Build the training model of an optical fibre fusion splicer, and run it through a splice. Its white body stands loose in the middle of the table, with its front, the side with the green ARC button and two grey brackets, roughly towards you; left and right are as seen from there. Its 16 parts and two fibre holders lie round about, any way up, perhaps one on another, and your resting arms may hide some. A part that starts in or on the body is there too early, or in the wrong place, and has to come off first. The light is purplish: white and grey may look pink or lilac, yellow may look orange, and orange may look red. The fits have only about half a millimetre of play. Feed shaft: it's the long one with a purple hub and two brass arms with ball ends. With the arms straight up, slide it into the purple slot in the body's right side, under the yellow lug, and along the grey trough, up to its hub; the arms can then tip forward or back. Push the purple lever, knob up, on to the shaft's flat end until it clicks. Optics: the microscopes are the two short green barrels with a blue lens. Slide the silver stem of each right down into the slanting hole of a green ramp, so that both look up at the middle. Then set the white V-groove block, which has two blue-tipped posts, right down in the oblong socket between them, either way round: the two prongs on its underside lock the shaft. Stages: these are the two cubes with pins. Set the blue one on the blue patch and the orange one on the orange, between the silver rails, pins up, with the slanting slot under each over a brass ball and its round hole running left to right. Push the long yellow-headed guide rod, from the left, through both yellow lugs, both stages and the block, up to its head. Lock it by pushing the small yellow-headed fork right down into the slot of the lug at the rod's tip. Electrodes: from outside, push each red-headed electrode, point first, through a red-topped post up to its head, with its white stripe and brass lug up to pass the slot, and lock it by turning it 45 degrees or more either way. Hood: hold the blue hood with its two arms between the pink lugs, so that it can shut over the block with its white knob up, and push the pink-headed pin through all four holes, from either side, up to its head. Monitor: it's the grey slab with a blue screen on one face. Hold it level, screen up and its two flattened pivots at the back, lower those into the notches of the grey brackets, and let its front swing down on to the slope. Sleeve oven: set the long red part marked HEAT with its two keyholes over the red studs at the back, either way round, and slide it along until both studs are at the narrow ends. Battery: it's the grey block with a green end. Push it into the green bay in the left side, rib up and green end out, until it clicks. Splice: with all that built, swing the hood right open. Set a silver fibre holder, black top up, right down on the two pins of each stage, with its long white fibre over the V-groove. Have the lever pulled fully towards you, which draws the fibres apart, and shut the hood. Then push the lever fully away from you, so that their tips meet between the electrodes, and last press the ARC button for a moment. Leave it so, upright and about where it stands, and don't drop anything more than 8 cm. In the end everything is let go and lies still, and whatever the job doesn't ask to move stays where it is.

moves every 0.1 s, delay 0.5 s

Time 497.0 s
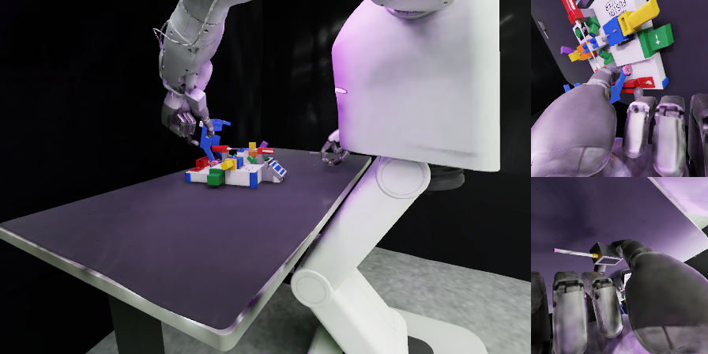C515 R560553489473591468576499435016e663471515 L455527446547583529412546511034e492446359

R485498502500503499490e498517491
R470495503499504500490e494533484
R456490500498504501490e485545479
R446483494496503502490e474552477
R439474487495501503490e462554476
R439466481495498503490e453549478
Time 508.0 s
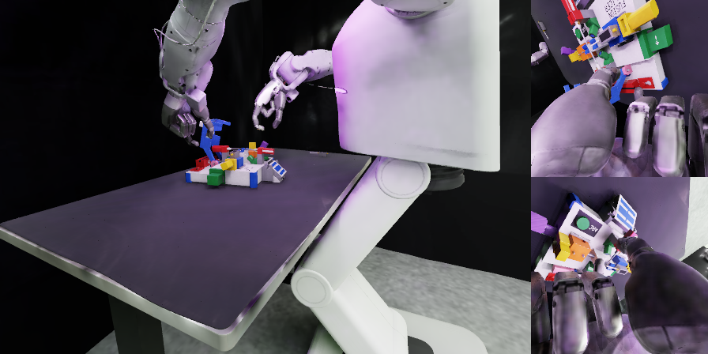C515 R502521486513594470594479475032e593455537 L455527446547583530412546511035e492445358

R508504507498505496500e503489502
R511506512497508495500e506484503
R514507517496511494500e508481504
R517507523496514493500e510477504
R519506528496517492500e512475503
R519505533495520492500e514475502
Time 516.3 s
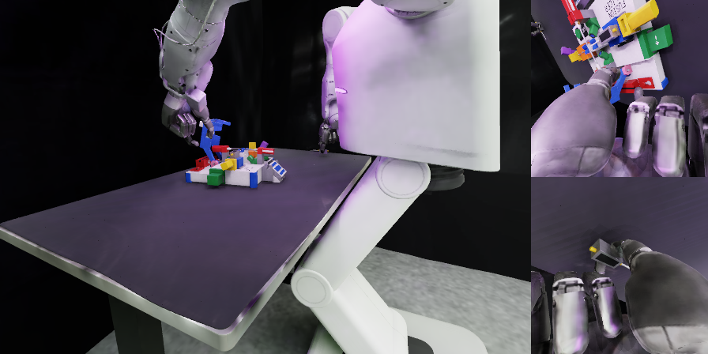C515 R568556572491600502469499405016e570431524 L455527446547583530412546511035e492445358

hold
hold
hold
R496500497499499500490e500499500
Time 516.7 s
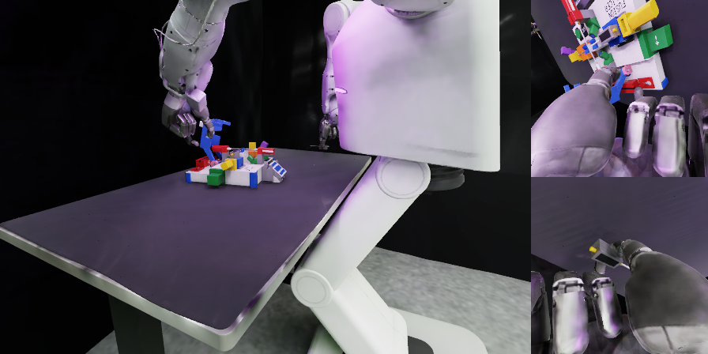C515 R568551572491600502469499405016e570427523 L455527446547583530412546511035e492445358

R486501488496495501490e501496499
R474501475493491502490e501493498
R463499463490487503490e502489497
R454495453488483504490e503486496
R449490445488479504490e504484495
R447484438488475504490e505482495
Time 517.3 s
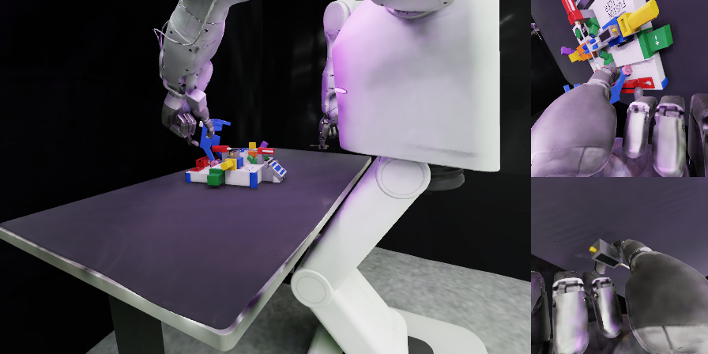C515 R565551569490600499473496404016e570425522 L455527446547583530412546511035e492445358

R448477433489472504490e506481494
R452471432492469504490e507480493
R458466434495468504490e507480492
R464463437498468504490e508480492
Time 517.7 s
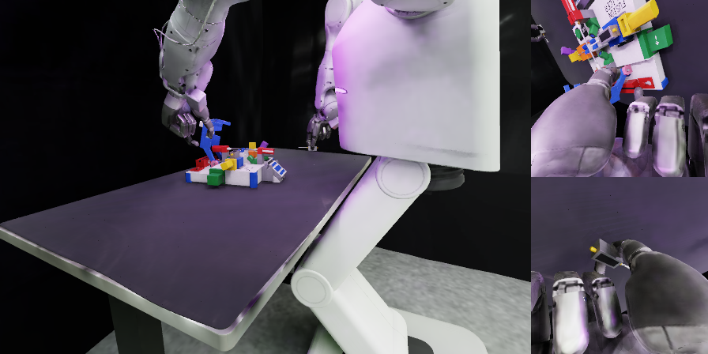C515 R546550549488597479499479402016e572420521 L455527446547583530412546511035e492445358

R471463443501469504490e509481492
R478464450503470504490e509483493
R483466458505473505490e509484493
R486469465506477505490e508486493
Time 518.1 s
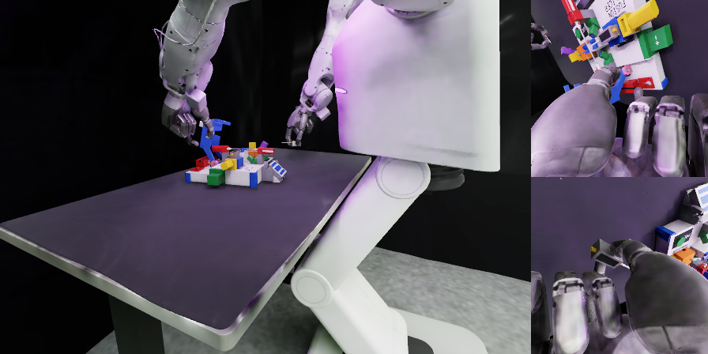C515 R526538518497593463544468416016e574412518 L455527446547583530412546511035e492445358

R490475473506481504490e506489494
R494482482505486503490e505492496
R497490490503493502490e503496498
R499496496e501498499
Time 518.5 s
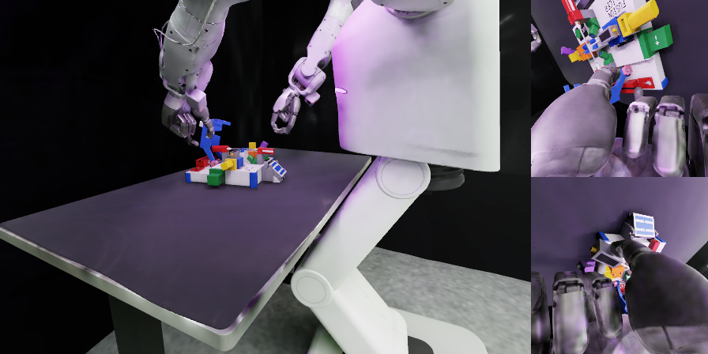C515 R515522496507595468578475443016e578405515 L455527446547583530412546511035e492445358

hold
hold
hold
hold
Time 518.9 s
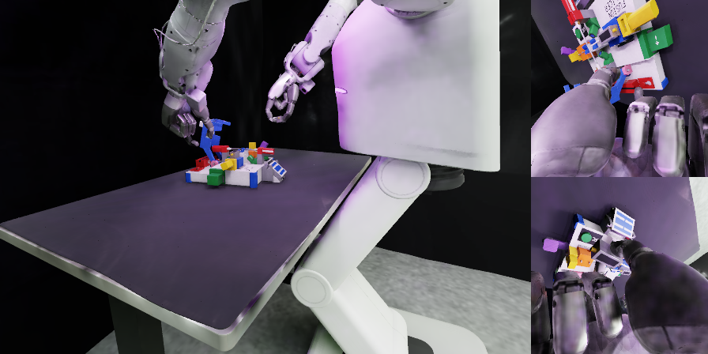C515 R513514487509597477590482459016e580401513 L455527446547583530412546511035e492445358

R498502498500498500490e498503502
R492507492500495500490e494513508
R485514484500491501490e489525514
R479519481500489503490e485536518
R474521482501489504490e486545521
R470522487502492505490e489552521
R469523496503496507490e493555519
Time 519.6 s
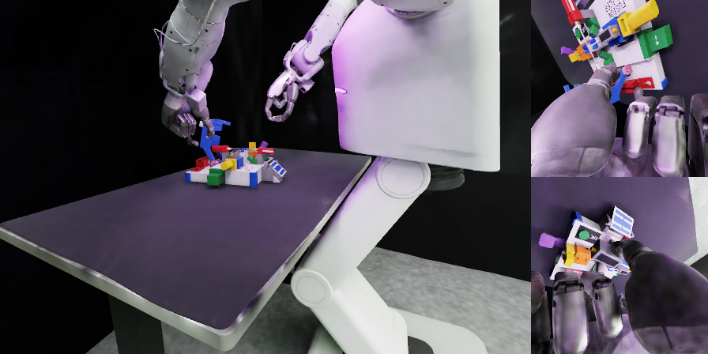C515 R511515485509597477591483463016e578405515 L455527446547583530412546511035e492445358

R470523506504499507490e498555516
R474523517505502506490e502551513
R480522523505505505490e505544509
R487518521504505503490e506533506
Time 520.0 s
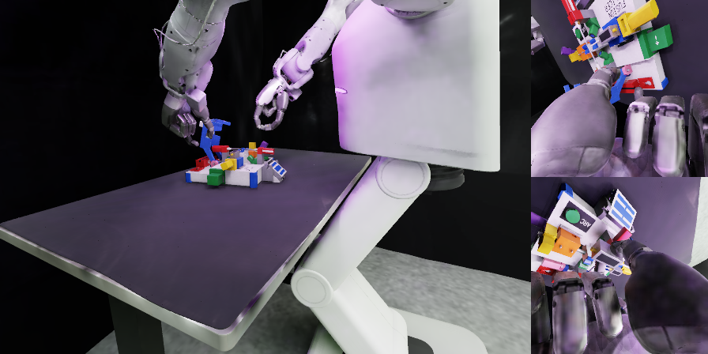C515 R499523478506598481597490478016e574421522 L455527446547583530412546511035e492445358

R494512514502503501490e504519503
R499505506e502507501
hold
hold
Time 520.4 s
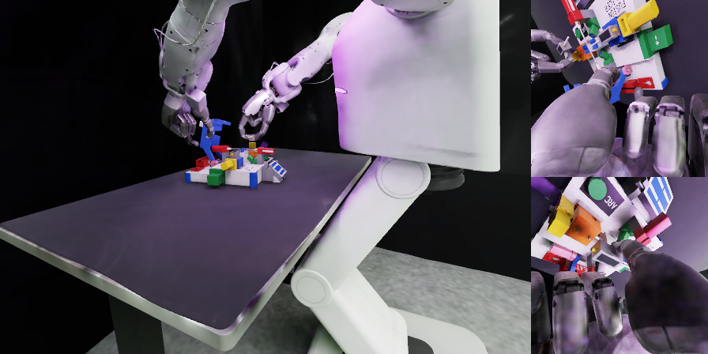C515 R487532484495599489597502475016e573441528 L455527446547583530412546511035e492445358

hold
hold
R500502500
R500503500
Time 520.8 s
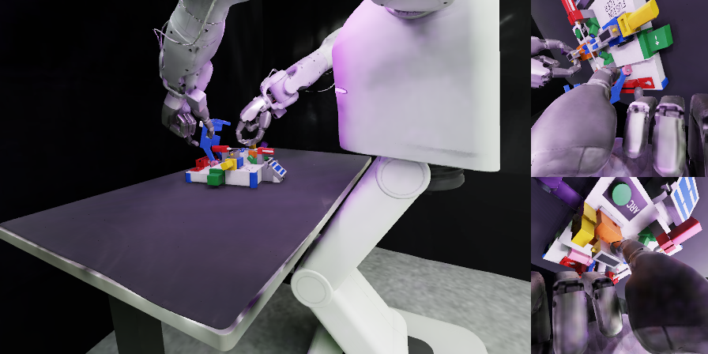C515 R485535487494599490596503473016e574448529 L455527446547583530412546511035e492445358

R500503500501501500490
R499503501
R499503501
R500503500
R500503500
R500504500
R500502500
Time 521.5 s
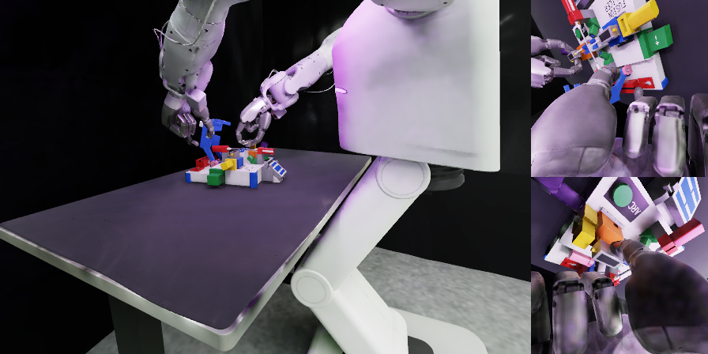C515 R485536488494599491596504472016e574448529 L455527446547583530412546511035e492445358

hold
hold
hold
hold
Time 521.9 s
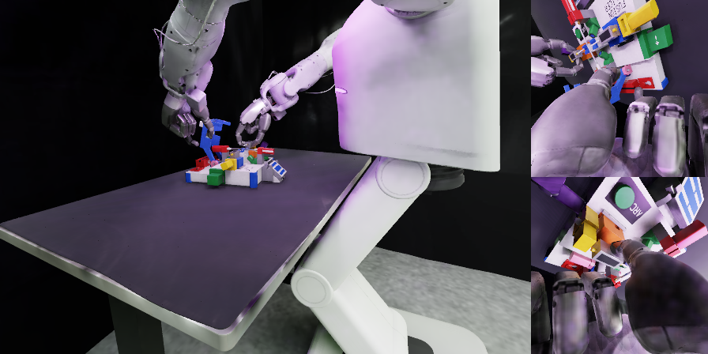C515 R485537488494599491596504472016e574448528 L455527446547583530412546511035e492445358

R499500500
R499501501
R500502501
R501503501
R501503500
R500503500
R500502500
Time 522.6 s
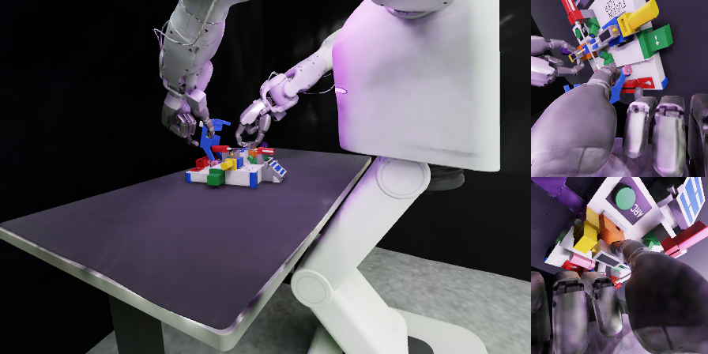C515 R485538488494599491596504472016e573449528 L455527446547583530412546511035e492445358

R500503500
R500503500
R500503500
R500503500
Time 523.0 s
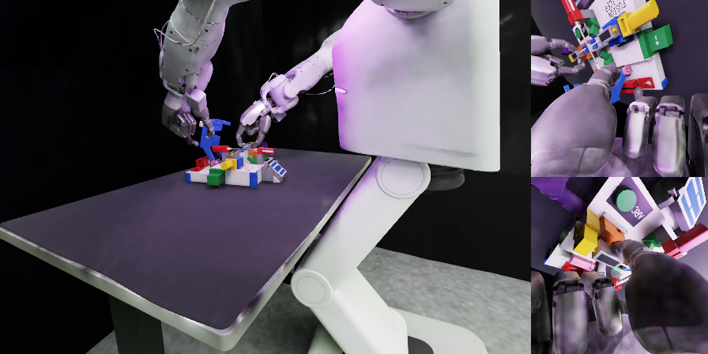C515 R485539488494599491596504472016e573449528 L455527446547583530412546511035e492445358

hold
Re497496498
Re497496498
hold
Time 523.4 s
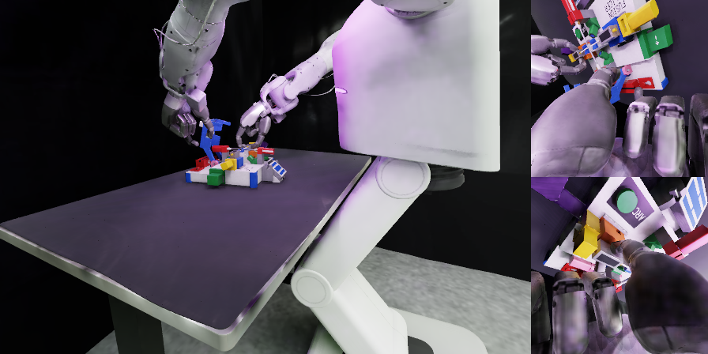C515 R485540488494599491596504472016e573450528 L455527446547583530412546511035e492445358

hold
hold
R500501500500501500521
R500501500500501500521
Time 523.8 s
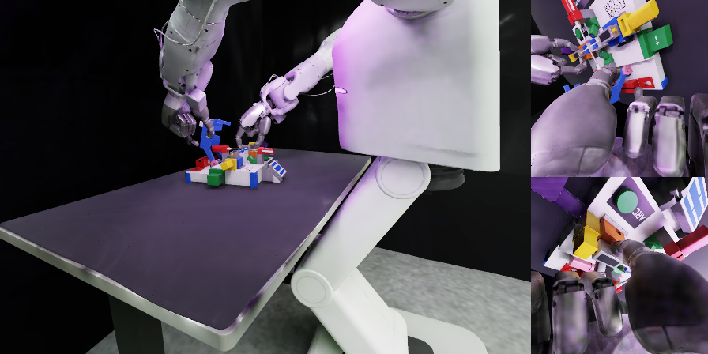C515 R485540488494599491596504472016e573449528 L455527446547583530412546511035e492445358

R500501500500500500514
R502502499
R502502499
R502502499
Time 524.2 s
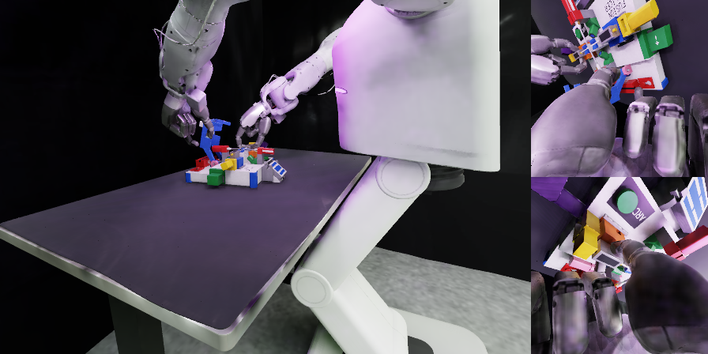C515 R485540488493599491596504472018e572449528 L455527446547583530412546511035e492445358

R503502499
R503497499
R503491499
R501487500
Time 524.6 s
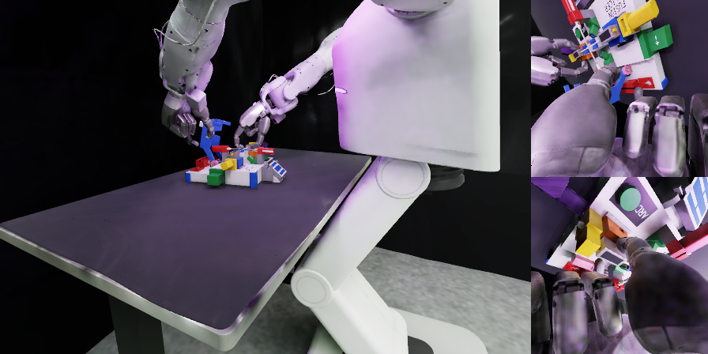C515 R484539489492599492596505471032e573449528 L455527446547583530412546511035e492445358

R500486501
R500486502
R500489502
R500495501
hold
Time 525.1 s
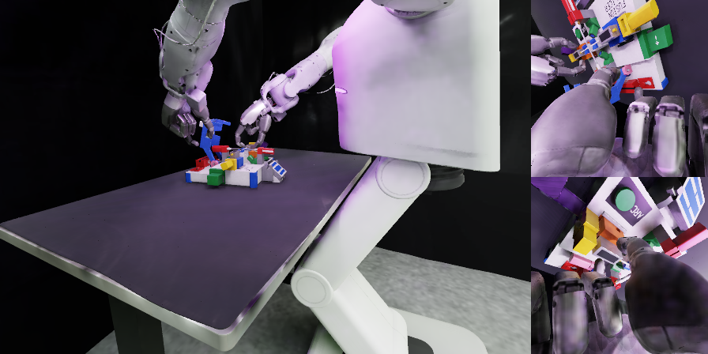C515 R486536488494599491596504472032e573447528 L455527446547583530412546511035e492445358

hold
hold
L498499501e500500502
L493498504e499501506
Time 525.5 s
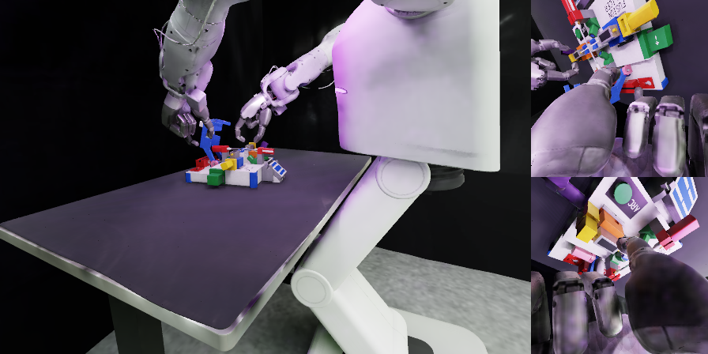C515 R486532488493599491596504472032e575445529 L455527446547583530412546511035e492445358

L489496509500499499500e498503512
L486494513500499497500e497505517
L482492516500499497500e497506522
L481490520502498496500e497507526
L484489523503498494500e498509529
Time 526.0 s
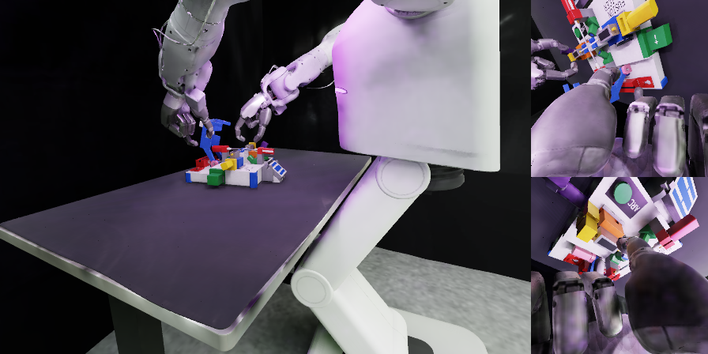C515 R486532488494599491596504472032e575445529 L453526447546584530411545510035e491446360

L485488525503498493500e500511532
L489489526504497492500e501513533
L493490525505497491500e503513533
L497491523506498490500e505514533
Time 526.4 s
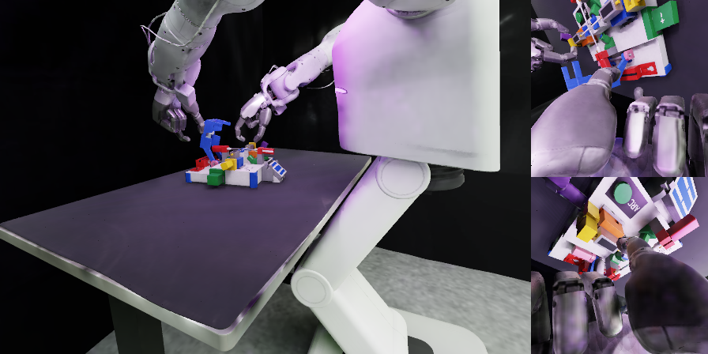C515 R486532488494599491596504472032e575445529 L445522453549581532413549508035e490448369

L502493522507498489500e507514532
L505496519507497488500e509513530
L507498516506497488500e510513528
L509500512506498489500e510512525
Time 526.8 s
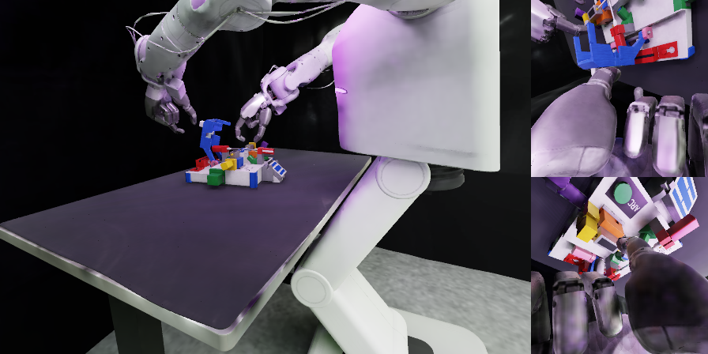C515 R486532488494599491596504472032e575445529 L439517463557573539419559508035e491453382

L510502509505498490500e509510520
L509501507504498492500e508508516
L508502505503499494500e506506512
L504501502502500496500e506504511
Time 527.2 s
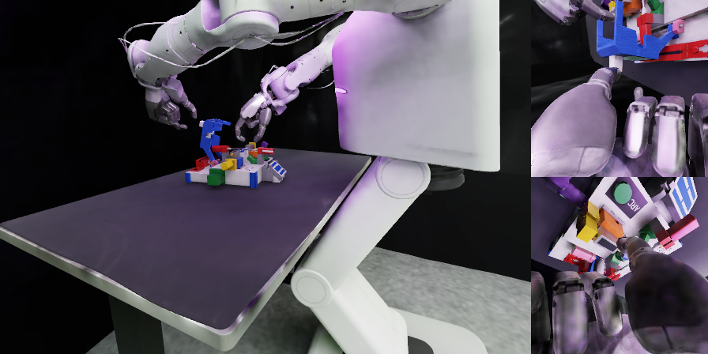C515 R486532488494599491596504472032e575445529 L440514471566557549430571511035e494458394

L502500501e505502510
hold
hold
hold
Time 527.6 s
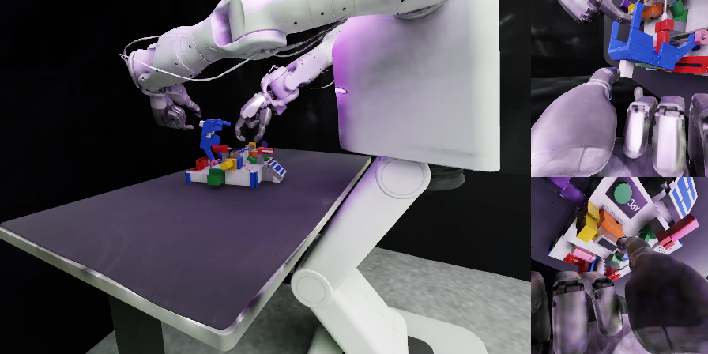C515 R486532488494599491596504472032e575445529 L444515474571546554439578514035e497462401

hold
L502501503
L503502505
L504503505
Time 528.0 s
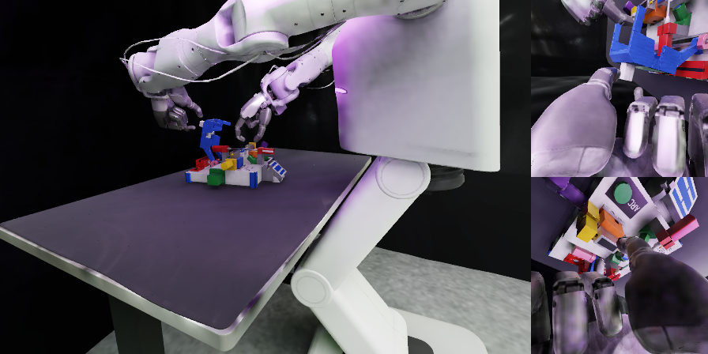C515 R486532488494599491596504472032e575445529 L444515474571545554440579514035e498463403

L504503504e492498483
L503502504e491498481
L502500504e491497482
L502502502e492496483
L501502500e493495487
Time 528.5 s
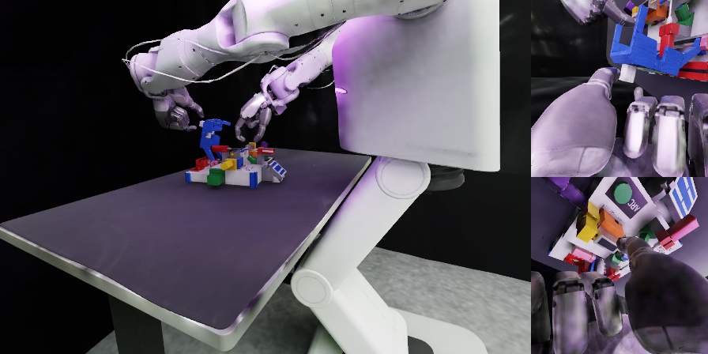C515 R486532488494599491596504472032e575445529 L445516476572545554440579515035e498463403

L501502501e495496491
L501501502
L502501503e497498494
L502501502e497498494
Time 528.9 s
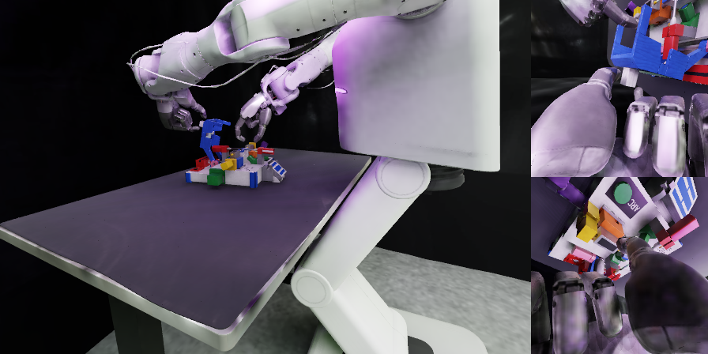C515 R486532488494599491596504472033e575445529 L447516477572544554440579515035e497463401

L501501502e497498494
L501502502
L502501502e498498495
L502501502e497498494
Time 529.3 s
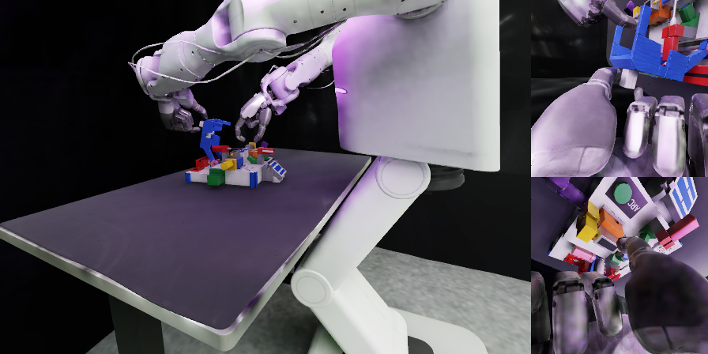C515 R486532488494599491596504472033e575445529 L448517478572544554440579515035e496462400

L501501502
L501502502
L501501501e498498496
Le497497495
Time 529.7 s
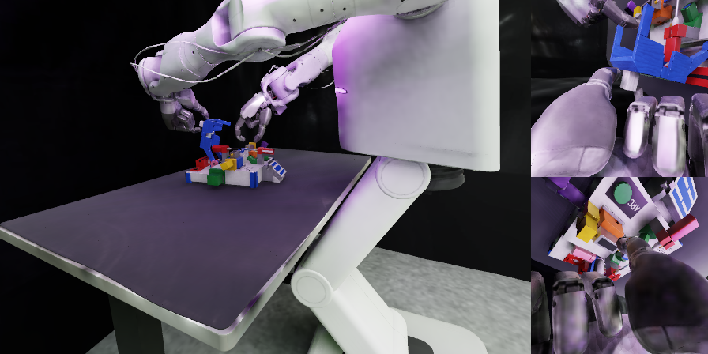C515 R486532488494599491596504472033e575445529 L449517479572544554440579515035e496462399

hold
hold
hold
hold
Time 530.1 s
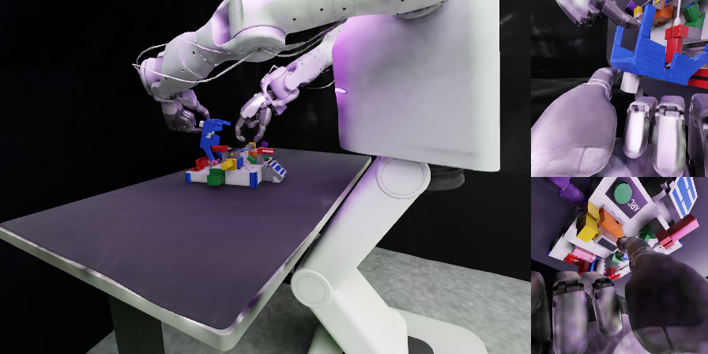C515 R486532488494599491596504472033e575445529 L449518480572544554440579515035e496462399

hold
L500501500500500500476
L500500500500500500476
L500500500500500500491
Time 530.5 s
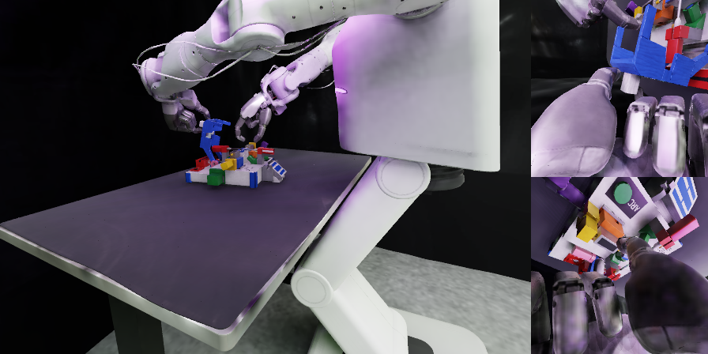C515 R486532488494599491596504472033e575445529 L449517480572544554440579515035e496462399

L500501500500499501493
L500501500500500501493
L499500499500500500493
L505499499501500503490
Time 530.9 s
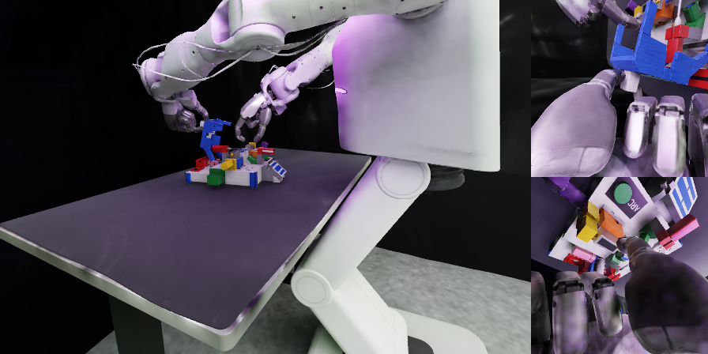C515 R486532488494599491596504472033e575445529 L449517480572544554440579515021e496462399

L511497497502499507490
L512496494502500508490
L513496494502500508490
L511497496502500506490
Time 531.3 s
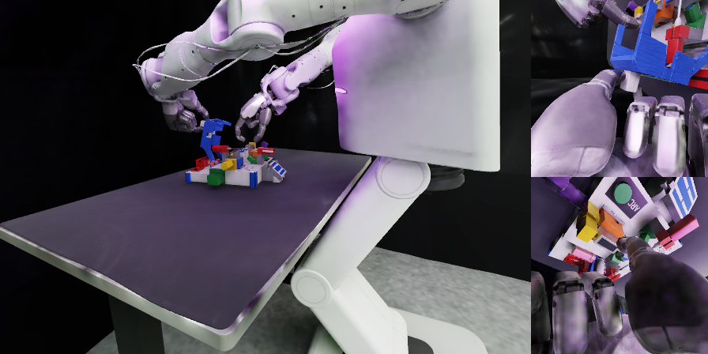C515 R486532488494599491596504472033e575445529 L449517480572544554440578515021e495460395

L511498495502500506490
L513498495502500508490e498488480
L513499495502500508504e498487481
L514499496502501507500
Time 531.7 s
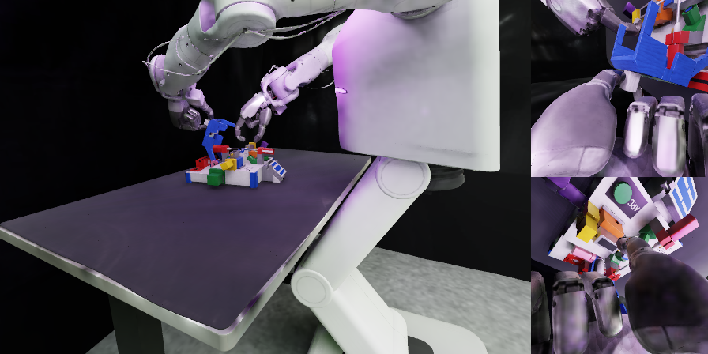C515 R486532488494599491596504472033e575445529 L454516479566551556431571517021e491456383

L513499496502501506500
L513500496502500506500
L514501495502500507500
L515501495502500508500
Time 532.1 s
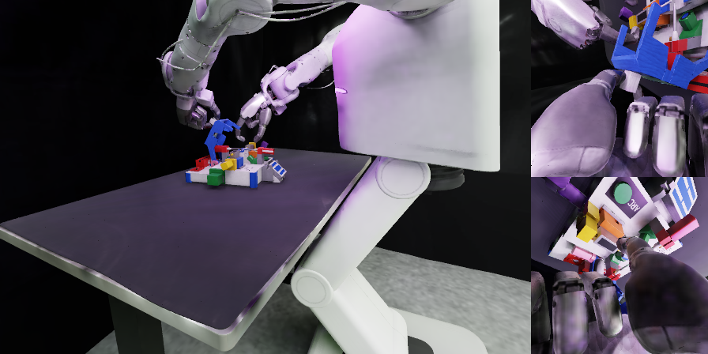C515 R486532488494599491596504472033e575445529 L459515478560556557424562519020e490453374

L515502495502500508500
L512502496502500506500
L512502496502500506500
L514504496502501507500
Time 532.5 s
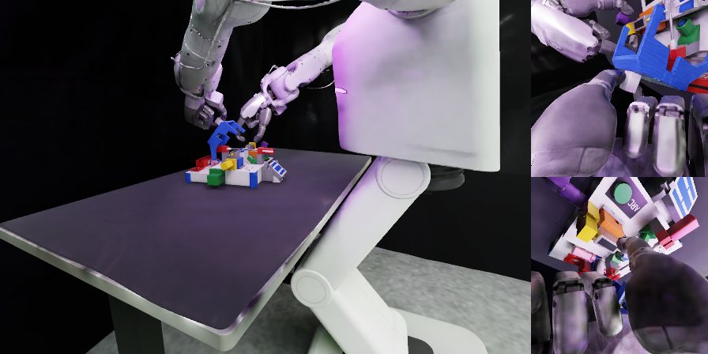C515 R486532488494599491596504472033e575445529 L464516476554560559418554520019e490451368

L514504496502501507500
L515504495502500507500
L513504496502500506500
L512505496502500506500
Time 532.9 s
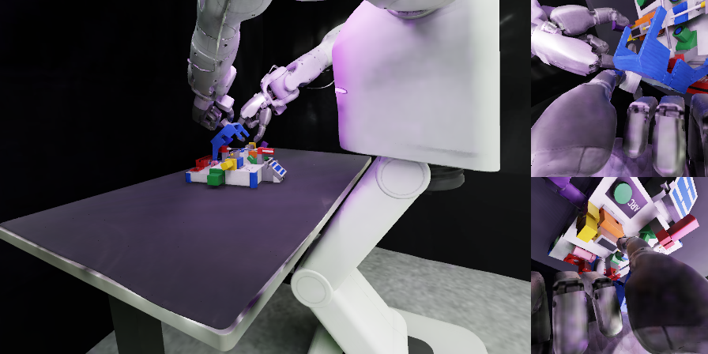C515 R486532488494599491596504472033e575445529 L469517475547564561413544521019e491450363

L513506496502500507500
L513507496502500506500
L512506497502500506500
L512506496502501505500e500497500
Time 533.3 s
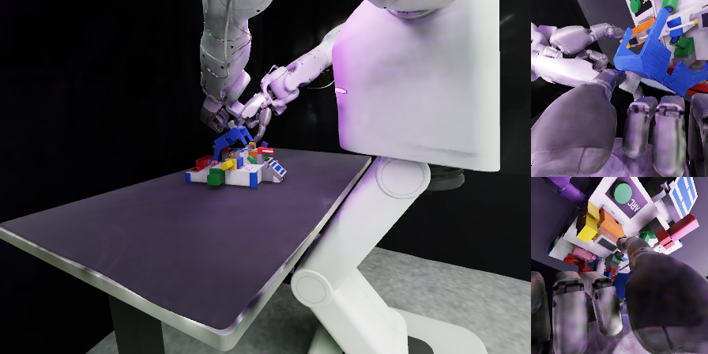C515 R486532488494599491596504472033e575445529 L474519474540567562409533523019e491450360

L509504497501501503500e500495501
L507504498501500503500
L508505498501500504500
L509505497501500503500
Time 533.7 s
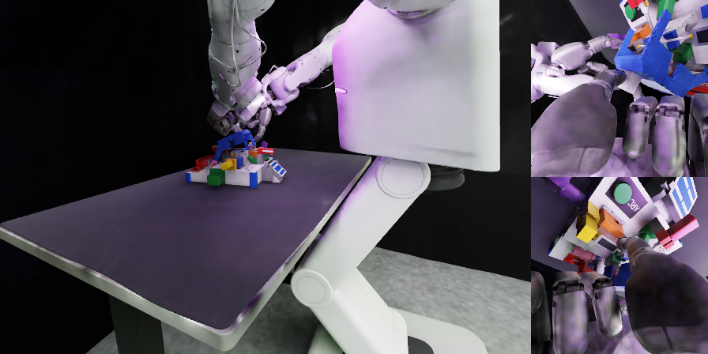C515 R486532488494599491596504472033e575445529 L478521473532569565405522523018e492451359

L508505497501500503500
L508505498501500503500
L507504498
L506503498500500501500
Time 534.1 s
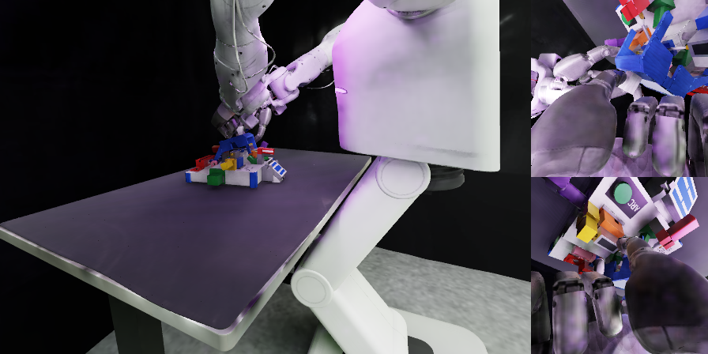C515 R486532488494599491596504472033e575445529 L480523472528570566404516524018e491451359

L505503498
L505503498500500501500
L506504498501501502500e499496504
L506504498e499495505
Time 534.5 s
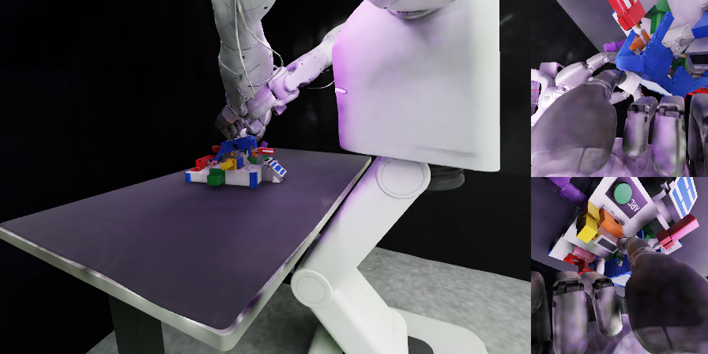C515 R486532488494599491596504472033e575445529 L482525471525570567404511524018e491451359

L505502499500500501500
L504502499500499501500
L505503498501500501500
L505503498501500502500
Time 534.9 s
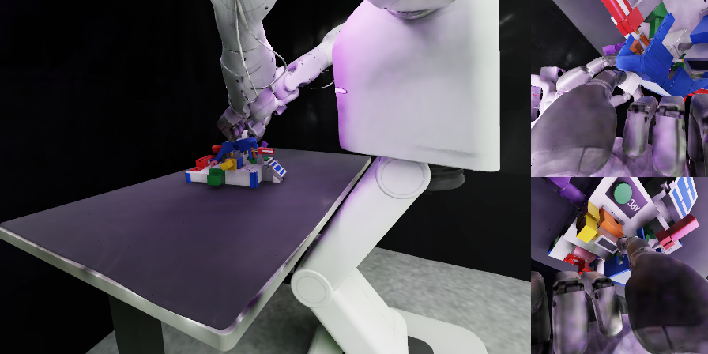C515 R486532488494599491596504472033e575445529 L484526471523570567403507525018e491451360

L505503498
L505503498500500501500
L505503498
L505503498500500501500
